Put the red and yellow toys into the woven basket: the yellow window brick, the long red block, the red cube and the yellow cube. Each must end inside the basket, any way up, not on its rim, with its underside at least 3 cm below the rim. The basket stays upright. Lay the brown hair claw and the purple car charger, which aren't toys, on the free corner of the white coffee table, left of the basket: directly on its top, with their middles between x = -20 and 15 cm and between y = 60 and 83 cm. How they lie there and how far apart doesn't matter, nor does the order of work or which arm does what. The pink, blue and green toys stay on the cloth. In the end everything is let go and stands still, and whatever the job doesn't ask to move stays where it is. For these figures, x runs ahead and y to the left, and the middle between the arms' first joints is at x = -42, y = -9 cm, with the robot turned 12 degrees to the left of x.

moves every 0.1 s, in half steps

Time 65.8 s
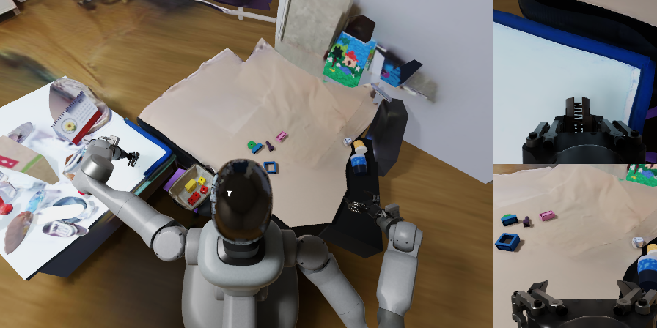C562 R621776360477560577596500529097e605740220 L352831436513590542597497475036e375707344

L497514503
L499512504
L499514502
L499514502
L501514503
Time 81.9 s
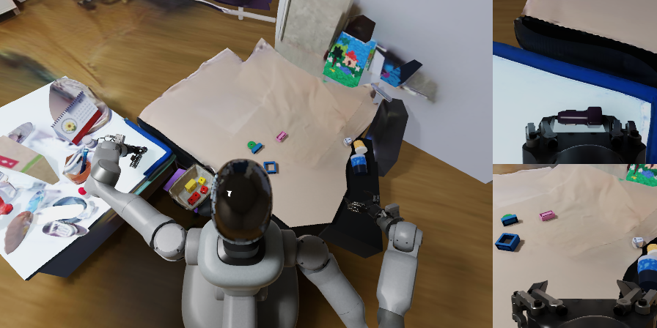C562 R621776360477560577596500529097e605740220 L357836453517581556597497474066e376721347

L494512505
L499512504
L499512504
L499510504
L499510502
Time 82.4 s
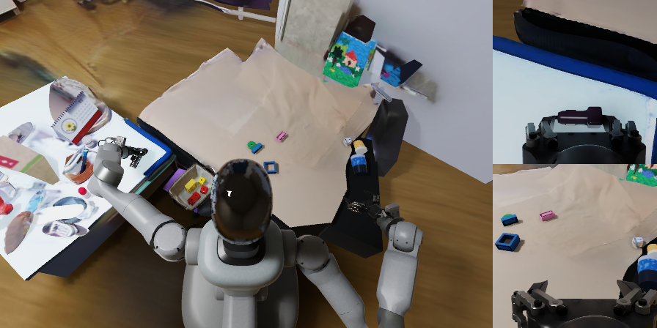C562 R621776360477560577596500529097e605740220 L356840453517581556597498475066e377724348

L501504504500500500514
L501498503500500500514
L500498500500500500512
L499496502501500498505
L497498501
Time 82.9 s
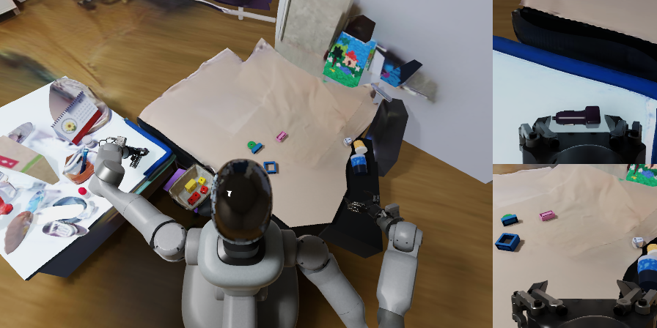C562 R621776360477560577596500529097e605740220 L356840453517581556597497475078e378724348

L496498501
hold
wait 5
L500480500
L500460500
L498432499
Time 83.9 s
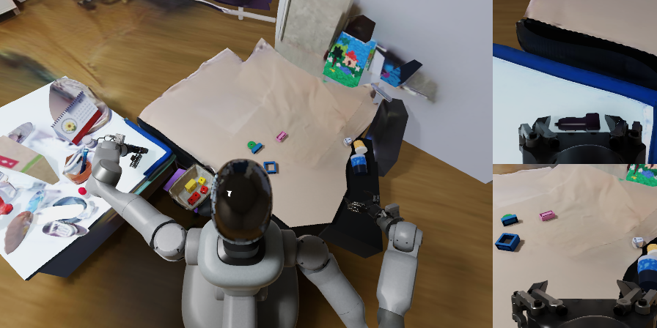C562 R621776360477560577596500529097e605740220 L356834454517580557597497475078e376721347

L499418496
L503428499
L503450497
L502482492
L499496496
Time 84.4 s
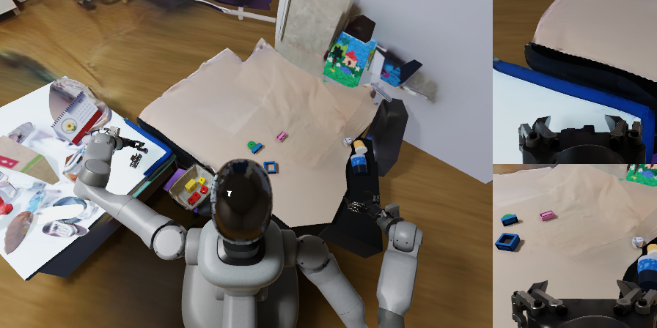C562 R621776360477560577596500529097e605740220 L357821454518580557597497475078e373712341

L500506494
L497504495
L497504495
L495504494
L497502497
hold
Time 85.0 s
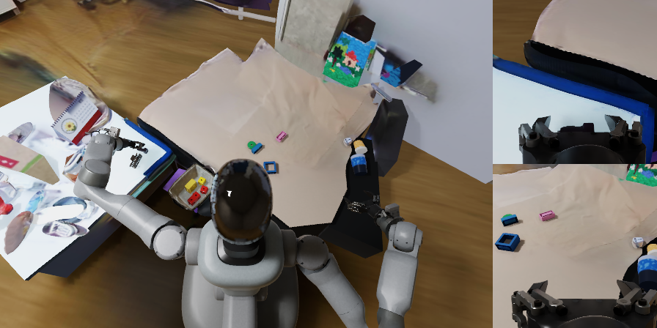C562 R621776360477560577596500529097e605740220 L356821453518580557597497475078e373712341

hold
hold
hold
hold
hold
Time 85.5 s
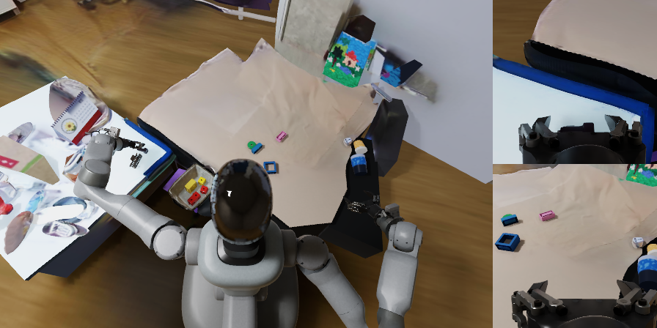C562 R621776360477560577596500529097e605740220 L356821453517581557597497475078e373712341

hold
hold
hold
hold
hold
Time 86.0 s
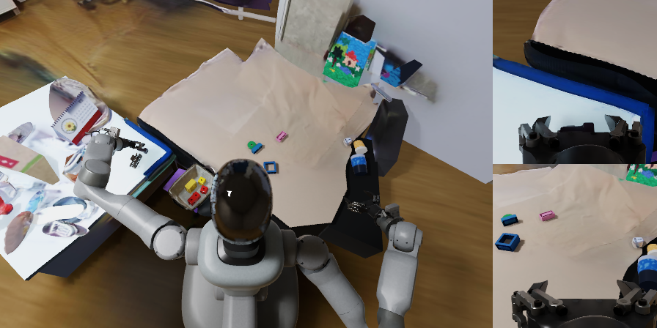C562 R621776360477560577596500529097e605740220 L356821453517581557597497475078e373712341

done
